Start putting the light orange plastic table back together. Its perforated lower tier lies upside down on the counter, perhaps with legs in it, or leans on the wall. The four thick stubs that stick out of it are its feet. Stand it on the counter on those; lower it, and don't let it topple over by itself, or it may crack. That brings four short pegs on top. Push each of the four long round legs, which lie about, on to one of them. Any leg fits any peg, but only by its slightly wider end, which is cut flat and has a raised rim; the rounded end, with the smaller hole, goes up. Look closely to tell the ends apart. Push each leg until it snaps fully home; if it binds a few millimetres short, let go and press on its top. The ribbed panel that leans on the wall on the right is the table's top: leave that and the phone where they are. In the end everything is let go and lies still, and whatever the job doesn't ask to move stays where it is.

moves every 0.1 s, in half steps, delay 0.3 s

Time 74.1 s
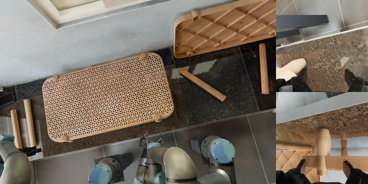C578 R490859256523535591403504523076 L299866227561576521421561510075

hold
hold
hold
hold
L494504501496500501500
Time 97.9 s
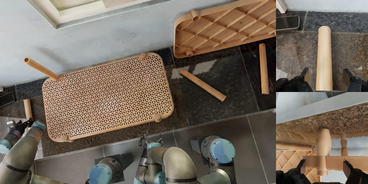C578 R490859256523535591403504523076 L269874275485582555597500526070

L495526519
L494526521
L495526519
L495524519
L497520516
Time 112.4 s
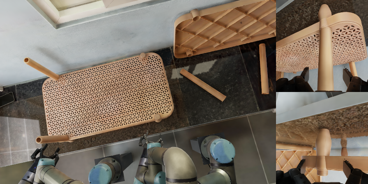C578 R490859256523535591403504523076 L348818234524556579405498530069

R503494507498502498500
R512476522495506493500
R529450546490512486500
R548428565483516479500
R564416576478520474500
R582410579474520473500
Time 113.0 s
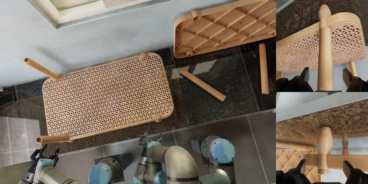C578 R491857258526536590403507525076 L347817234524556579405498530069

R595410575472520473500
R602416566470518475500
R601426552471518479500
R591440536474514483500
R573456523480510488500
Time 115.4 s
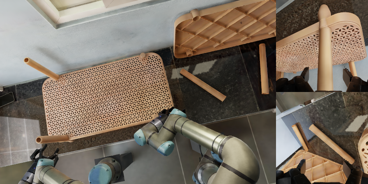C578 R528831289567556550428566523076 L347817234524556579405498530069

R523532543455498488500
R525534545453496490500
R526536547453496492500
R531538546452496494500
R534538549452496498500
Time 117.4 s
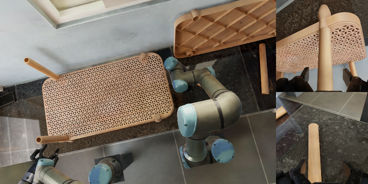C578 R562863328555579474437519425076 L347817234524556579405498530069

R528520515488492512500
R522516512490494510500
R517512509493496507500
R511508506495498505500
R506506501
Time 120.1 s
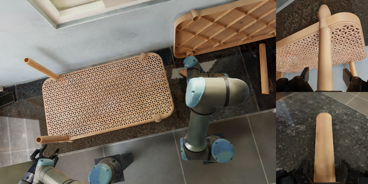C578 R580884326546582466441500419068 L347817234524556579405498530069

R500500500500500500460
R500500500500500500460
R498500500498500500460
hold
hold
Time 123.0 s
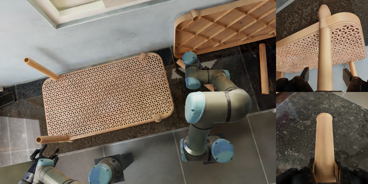C578 R563867343533594490433515427042 L347817234524556579405498530069

R309344597561504557490
R332360581552502550490
R356362546541496546490
R372366527533494542490
R372362523533494542490
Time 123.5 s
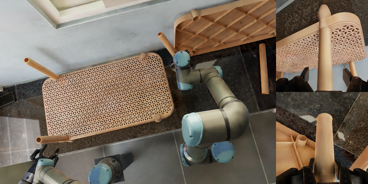C578 R519836370492591540420518443042 L347817234524556579405498530069

R444438507513496518490
R487484502
hold
hold
hold
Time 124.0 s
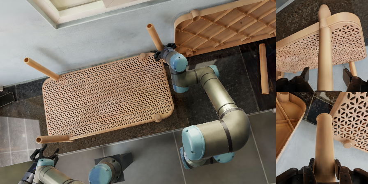C578 R501817374472579554419511442042 L347817234524556579405498530069

hold
R483498507503498505490
R436490519511494516490
R381482532521488530490
R349476527526482539490
R356478514522480538490
R396484500514484527490
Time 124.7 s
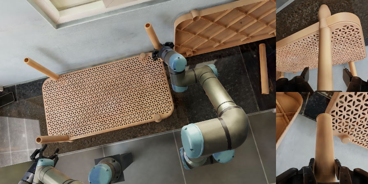C578 R494815376466575557420508441042 L347817234524556579405498530069

R449494499506492513490
R486500500
hold
hold
hold
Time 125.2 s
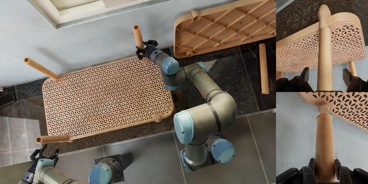C578 R471811379445557561426500433042 L347817234524556579405498530069

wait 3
R500512500
R500522498502500500490
R502528498
R502526498
R502524500502500498490
R502522500
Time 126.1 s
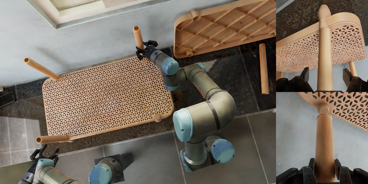C578 R471814379445557561426500433042 L347817234524556579405498530069

R502520498
R500512498
R500512498
R500512498
R500514500
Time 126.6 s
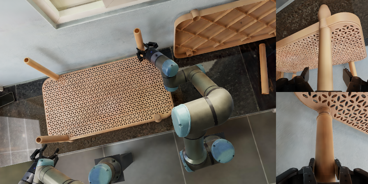C578 R471818379445556562426501433042 L347817234524556579405498530069

R500514498
R500512500
R502510498
R500510498
R500508498
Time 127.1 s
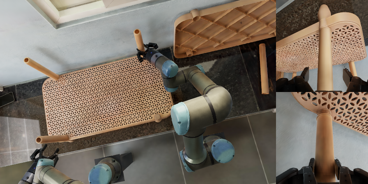C578 R471821379445556562426501433042 L347817234524556579405498530069

R500510500
R500508500
R500506500
R500506498
R500508498
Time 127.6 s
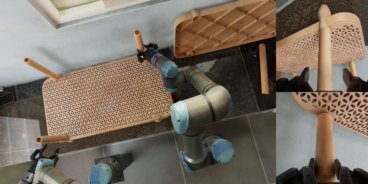C578 R471823379445556562426501433042 L347817234524556579405498530069

R502508498
R502510498
R502510498
R502512498
R502512498
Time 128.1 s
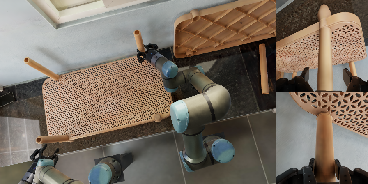C578 R471823379445556562426502433042 L347817234524556579405498530069

R502508500
R502510500
R502510500
R502510498
R502510498
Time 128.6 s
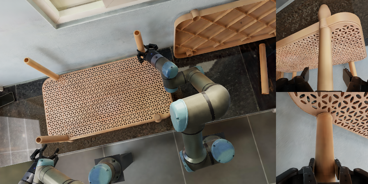C578 R471824379445556562426502433042 L347817234524556579405498530069

R502510498
R502510498
R502510498
R502510498
R502510498
R502510498
R502510498
R502510498
R502510498
R502510498
R502510498498500500528
R502510498498500500528
R502510498498500498528
R504504499498500498521
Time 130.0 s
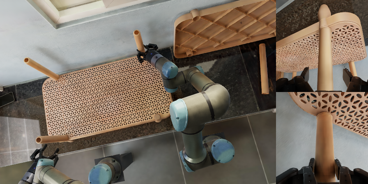C578 R470824379445555562426502433042 L347817234524556579405498530069

R504502499500500498508
hold
hold
hold
hold
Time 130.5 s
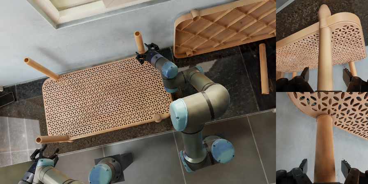C578 R471825379445556562426502433069 L347817234524556579405498530069

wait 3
R505492495
R510482488
R513480486
R513482484
R515484482
R518480481
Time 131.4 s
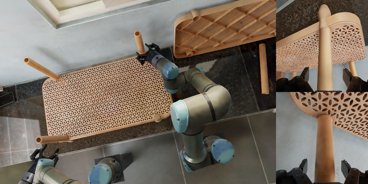C578 R472824377445556562426502433069 L347817234524556579405498530069

R518480481
R518482481
R518482479
R518482481
R516482480
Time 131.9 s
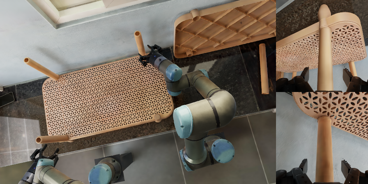C578 R476820373445556562426502433069 L347817234524556579405498530069

R508488489
R503494494
hold
hold
hold
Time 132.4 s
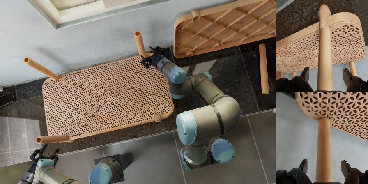C578 R479816369445556562426502433069 L347817234524556579405498530069

hold
R511510506496502499500
R547538520489510492500
R597578537479518482500
R647618542466526474500
R687644532457530468500
R715656511449532465500
R729658480443530466500
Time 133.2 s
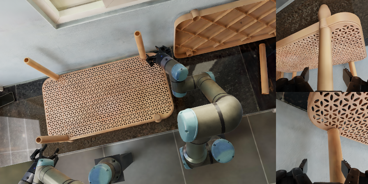C578 R494828375457568559420501440069 L347817234524556579405498530069

R726650450440528469500
R710632423440526473500
R684610408443520478500
R650584406450516483500
R609560419461510489500
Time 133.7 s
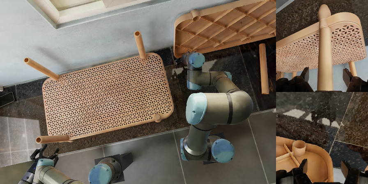C578 R545862369489595528408502460069 L347817234524556579405498530069

R566534444475506494500
R529516475488502498500
R507506493
hold
hold
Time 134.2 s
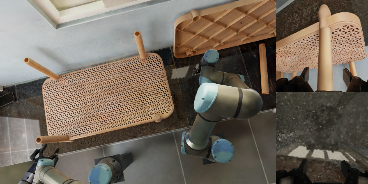C578 R568874354499600502406499467069 L347817234524556579405498530069

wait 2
R507500505498502500500
R531502518494504497500
R569506534487510494500
R608510547481514493500
R639508552477518492500
R666506549473518491500
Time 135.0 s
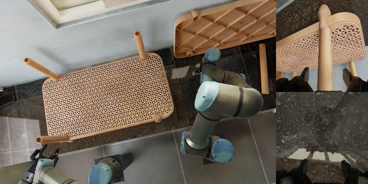C578 R573875356501600497405500470069 L347817234524556579405498530069

R686502542469520491500
R700496530465520492500
R706490515465522494500
R707486497464520496500
R698482481466518498500
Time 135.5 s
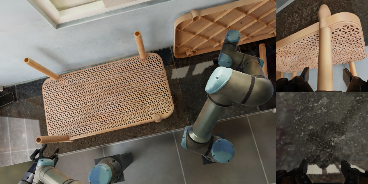C578 R612876367505597475401501484069 L347817234524556579405498530069

R682480468467516500500
R659478462471514501500
R632480462477510502500
R599482466484508501500
R559490478490504500500
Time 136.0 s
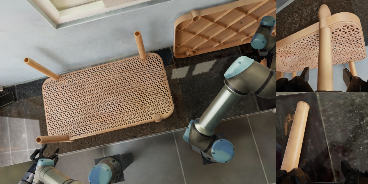C578 R652872364502587451400501497069 L347817234524556579405498530069

R524496490494502499500
R505500497
hold
hold
hold
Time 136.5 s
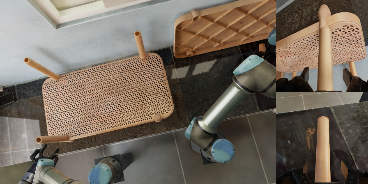C578 R669869358499582443400500502069 L347817234524556579405498530069

R499508492
R501518484
R502522478
R502520478
R500520478
R502520478
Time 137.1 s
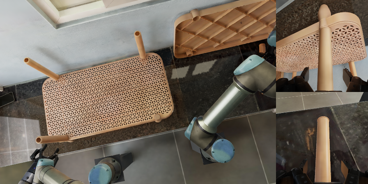C578 R669872356499582442400500502069 L347817234524556579405498530069

R500512486
R502512488
R500516488
R501522482
R499526482
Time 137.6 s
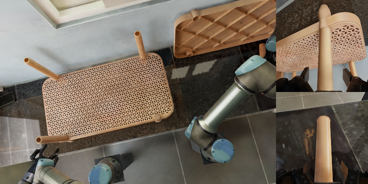C578 R669877352499582442400500502069 L347817234524556579405498530069

R499526482
R499526482
R501522484
R500518488
R499510494500500502460
